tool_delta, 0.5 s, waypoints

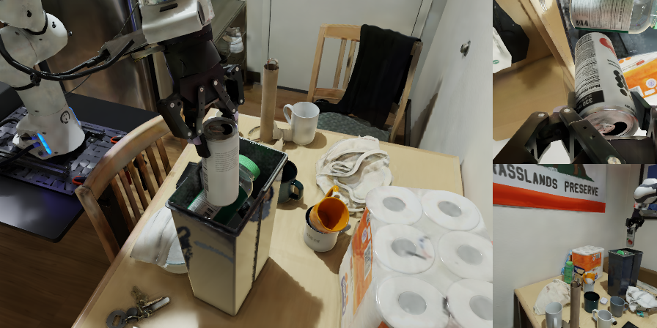R -39 387 442, 24 94 -25, 65 3 76, 58. Camera 891, 1 70 71, 100 -1 0

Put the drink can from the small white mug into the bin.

R499503511496501497499
